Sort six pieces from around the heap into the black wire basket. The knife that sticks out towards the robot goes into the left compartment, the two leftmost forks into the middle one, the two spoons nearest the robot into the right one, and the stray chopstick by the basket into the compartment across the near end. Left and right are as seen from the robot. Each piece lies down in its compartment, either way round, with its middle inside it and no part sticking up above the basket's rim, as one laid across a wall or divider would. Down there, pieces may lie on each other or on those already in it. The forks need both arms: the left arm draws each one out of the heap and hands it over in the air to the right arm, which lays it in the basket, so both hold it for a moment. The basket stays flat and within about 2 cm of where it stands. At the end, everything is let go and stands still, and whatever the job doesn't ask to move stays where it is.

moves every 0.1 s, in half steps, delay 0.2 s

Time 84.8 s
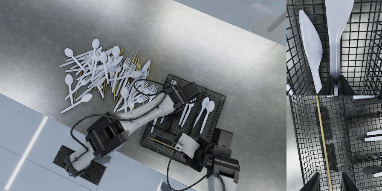C577 R541722247470592524558498581030 L520744288500600498592500461009

R625466424494530496510 L501520497497498499511
R620464428494528496514 L498504494498498501508
R616470429492526497509 L496488495
R596480439491520499510 L495454493
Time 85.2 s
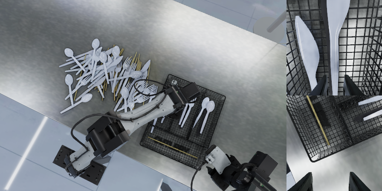C577 R563716235477593529577499564048 L521744289501600499592498461019

R582486445489516500505 L498418494
R555490459492508501505 L467394498501504497500
R540492470492506501500 L430386497504508499500
R521498481492502501500 L374414495508518499500
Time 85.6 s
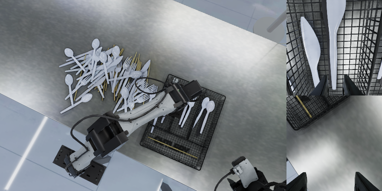C577 R578713227482593532585499553057 L523736289502600500592498460019

R510500487492500501500 L338442507515524494500
R505502492492498501500 L322476516519528493500
R506502493492498501500 L339492526523534487500
R506502493494498500500 L356500532527538481500
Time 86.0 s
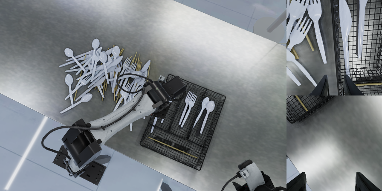C577 R580713225482593531586499552058 L498725288502600502589499454019

R507502495494498500500 L361506535526542479500
R507502495494498500500 L361506535528544478500
R507502495494500500500 L364504531525546477500
R507502495494500500500 L366506526525548477504
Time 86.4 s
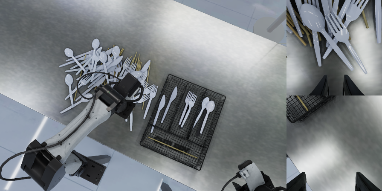C577 R580713225482593531585499552058 L469726291508599510583499445019

R507502495494500500500 L370508525525552477500
R507502495494500500500 L379522521522556479500
R507502495494500500500 L389532517521560481500
R505502496494500502500 L418544515516560485500
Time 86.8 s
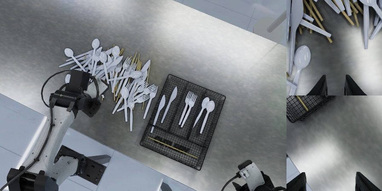C577 R580713225482593531585499552058 L442728295517597516577497436022

R503502497 L439556513513558489500
L469550510512550491500
L484538508512538493500
L498520507512526493500
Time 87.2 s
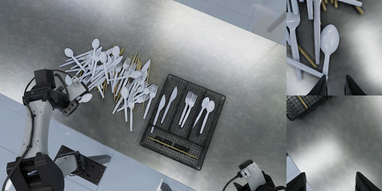C577 R581713225481594529585501552058 L426736296524596513562495422022

L507510506510516492500
L512508504507510491500
L513506501505506492500
L513506501505504492500
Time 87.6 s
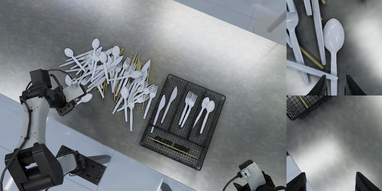C577 R581713225481594529585501552058 L425738297524596514554498416022

L513506499505502490500
L513506499503502490500
L513506499503502490500
L513506499503502490500
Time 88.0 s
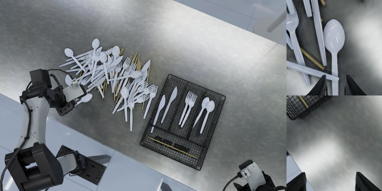C577 R581713224481594529585501552058 L425738298525596514553499415022

L513506499503500490500
L513504499503500490500
L513504499503500490500
L513504499503500490500
L513504499503500490500
L513504499503500490500
L510506498503500492500
L506504500
hold
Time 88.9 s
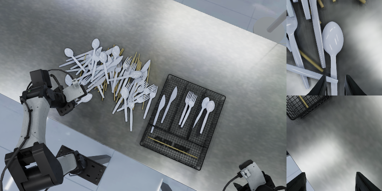C577 R581713224481594529585501552058 L426738297527595514553497415022

hold
hold
hold
hold
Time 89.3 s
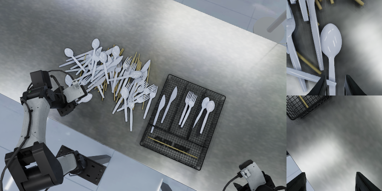C577 R581713224481594529585501552058 L426738297528595515553497415022

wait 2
L496502495
L491504493499500503500
L489506494
L487506494
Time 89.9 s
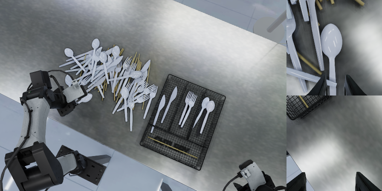C577 R581713224481594529585501552058 L426739297529595515553497415022

L484508493498500505500
L486508492498500505500
L484508493496500506500
L482510492497500508500
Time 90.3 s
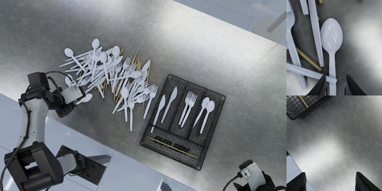C577 R581713224481594529585501552058 L424739296528595515554497416022

L482510492497500508500
L481514490495500508500
L479514489495500508500
L479514491494500507500
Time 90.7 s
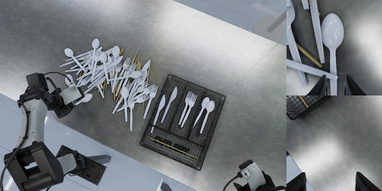C577 R581713224481594529585501552058 L423740296527595515554498416022

L480514488494500507500
L480516488492500507500
L481514490495500508500
L480514488493500509500
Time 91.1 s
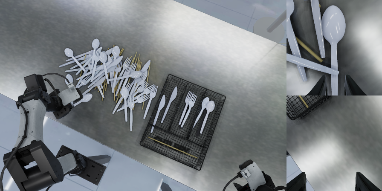C577 R581713224481594529585501552058 L421741295526595515554498416022

L480514488493500509500
L480514488494500507500
L480516488494500507500
L478516487492500507500
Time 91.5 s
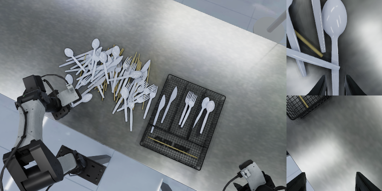C577 R581713224481594529585501552058 L419742294524596514554498416022

L480514488492500507500
L480514488492500507500
L480514488494500507500
L480514488494500507500
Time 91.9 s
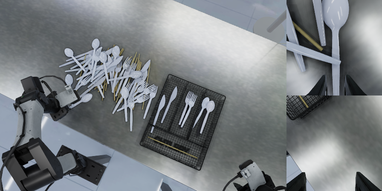C577 R581713224481594529585501552058 L417743293523596513555498416022

L485518489494500507500
L490522491494500507500
L493524494493500505500
L493524494495500504500
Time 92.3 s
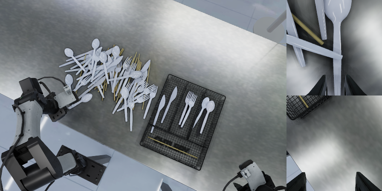C577 R581713224481594529585501552058 L415745292522597512555498417022

L492524497496500506500
L492522497496500506500
L493522498496500506500
L493522498495500504500
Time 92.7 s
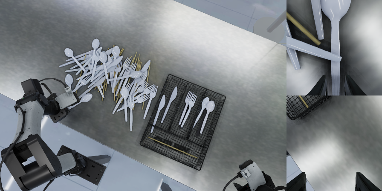C577 R581713224481594529585501552059 L415748292522597512555498417022

L494522496
L494524496
L494524496
L500500500500500500500
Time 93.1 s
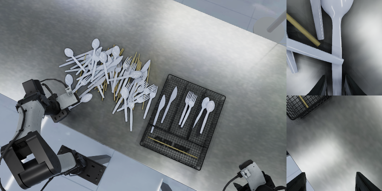C577 R581713224481594529585501552059 L415750292522597512555498417022

hold
hold
hold
hold
hold
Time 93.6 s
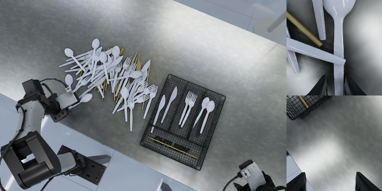C577 R581713224481594529585501552059 L415750292521597512555499417022

L501506497
L502510495
L502510495500500500488
L502510495498500501488
L502510495498500501493
L500508496
L500508496
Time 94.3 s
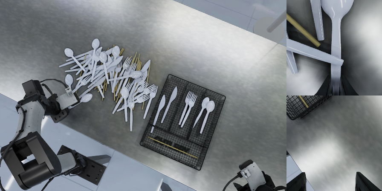C577 R581713224481594529585501552059 L415750292522597513555498417011

L500508496
L500508496498500501489
L500508496498500501489
L499508496498500501493
L499508496498500501493
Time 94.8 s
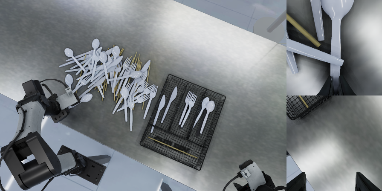C577 R581713224481594529585501552059 L415750292522597513555499417008

L499508498498500501493
L506504487497500503493
L514498475495502504493
L519478467493502505493
L522458462489500504493
L542428469491496504493
L560406477490492502493
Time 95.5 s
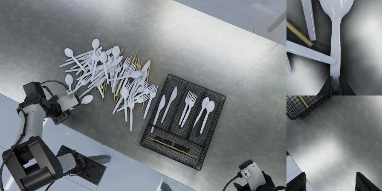C577 R581713224481594529585501552059 L417747289522597513554499416008

L596396482492484501493
L620396477489476500493
L643426466487470499493
L648448462484462498493
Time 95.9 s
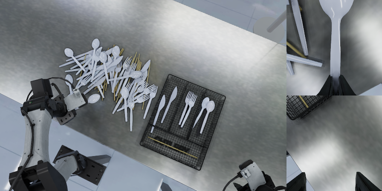C577 R581713224481594529585501552059 L436731288522597513553500415008

L650472465487456499493
L648480477492452501493
L650482489498448501493
L655482502504446499493
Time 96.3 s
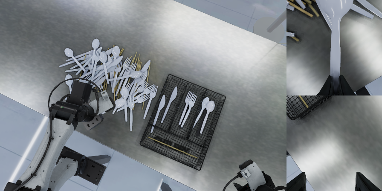C577 R581713224481594529585501552059 L463728278522597506556492418008

L661482510507446497493
L667478515511448496493
L671476515512450493493
L674478512512454493493
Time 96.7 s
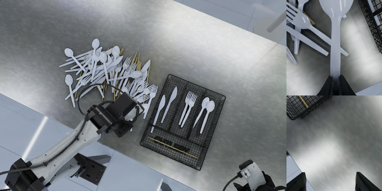C577 R581713224481594529585501552059 L485727274520598505566491426008

L674480507512456491493
L676480505512460493493
L674482501512462493493
L671482498510462494493
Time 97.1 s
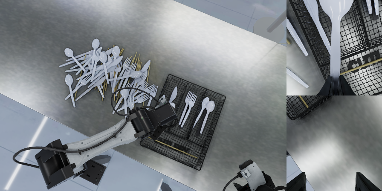C577 R581713224481594529585501552059 L514726272521597509576490436008

L659488494509464496493
L649492491509466501493
L617512493506470504493
L588532494502474510493
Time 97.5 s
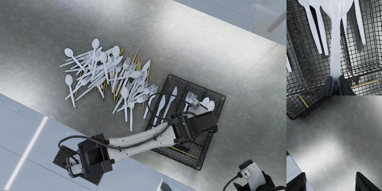C577 R581713224481594529585501552059 L545724270525596513583486445008

L536544499499480515493
L507546502499486515493
L488530502502492512493
L491512504505494507493
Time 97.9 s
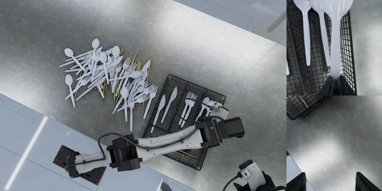C577 R581713224481594529585501552059 L559730268522597513587487452008

L495508504506496504493
L495508504506496504493
L495508504506496504493
L498506505506496504493
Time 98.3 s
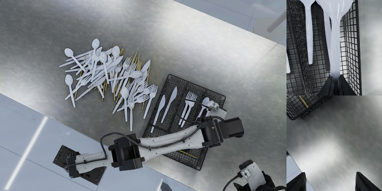C577 R581713224481594529585501552059 L557731268520597512587488453008

L498504505506496504493
L498504505505496502493
L498504507505496502493
L500504506507496502493
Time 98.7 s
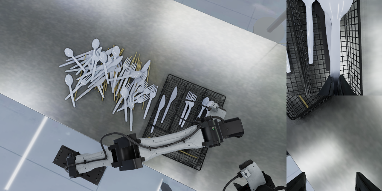C577 R581713224481594529585501552059 L557731268520597512588488453008

L498504505505498502493
L498504505505498502493
L498504507505498502493
L500502504507498502493
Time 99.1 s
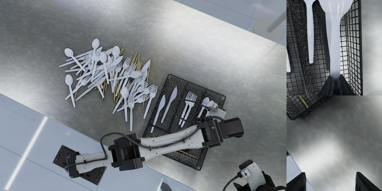C577 R581713224481594529585501552059 L557731268519597512588488454008

L500502506507498502493
L500502506507498502493
L500500506507498502493
L500500506507498502493
L500500506507498502493
L500500506507498502493
L500500506507498502493
L501500508505498502493
L500500506
L501500504
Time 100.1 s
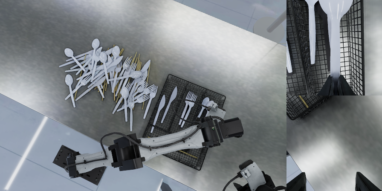C577 R581713224481594529585501552059 L557731269519597514588490454008

hold
L503504501
L503516501
L503528501
L500546500
L502560499
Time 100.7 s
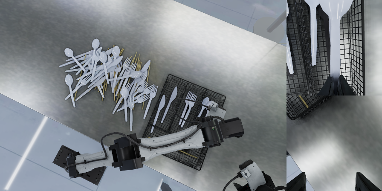C577 R581713224481594529585501552059 L557732269518597515589490454008

L507552502
L514538503503500490493
L519524504505500490493
L517516504503500490493
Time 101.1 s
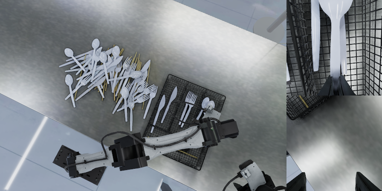C577 R581713224481594529585501552059 L555743268514598514589494455008

L513504499501500491493
L507502497
L502498495499500496514
L502498493497500497511
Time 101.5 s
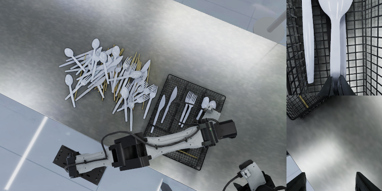C577 R581713224481594529585501552059 L557745270517597517589492455009

L500496494497502497509
L502494493
L502494493
L504490494
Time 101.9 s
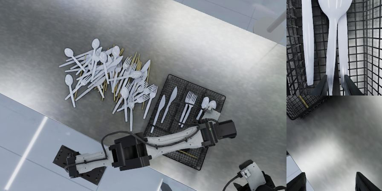C577 R581713224481594529585501552059 L556746270516597516589493455019

L506472493
L506456493
L507418495500502494500
L507384495503500492500
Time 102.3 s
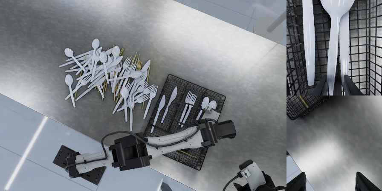C577 R581713224481594529585501552059 L556746270516597516589493455019

L467370502502500495506
L417374507503498501506
L359398514501498508513
L337410527500496506510
